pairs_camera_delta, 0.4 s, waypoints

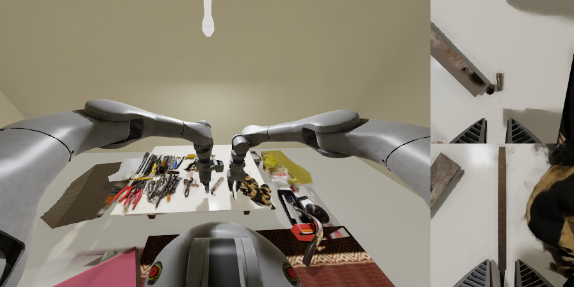R 114 283 742, 0 84 54, 100 -2 4, 25. L -50 273 708, 0 84 54, 21 53 -82, 20. Base. Camera 677, 0 -84 -54

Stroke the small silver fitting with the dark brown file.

R: position x=-4 y=+3 z=+6 rotation rx=+0.3 ry=+0.0 rz=+0.3 grip=-1 | L: position x=+0 y=+0 z=+0 grip=-1 | base forward=+0 left=+0 turn_left=+0.0
